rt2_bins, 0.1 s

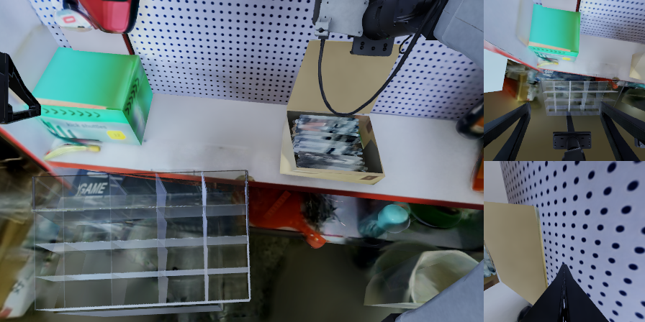R 523 -240 245, 77 0 -64, 63 -8 77, 0. L 279 275 312, 45 0 -89, 1 -100 1, 98. Camera 56 -3 550, 51 -4 -86, -5 -100 2

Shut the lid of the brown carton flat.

0 128 128 128 128 128 128 255 128 128 128 128 128 128 0
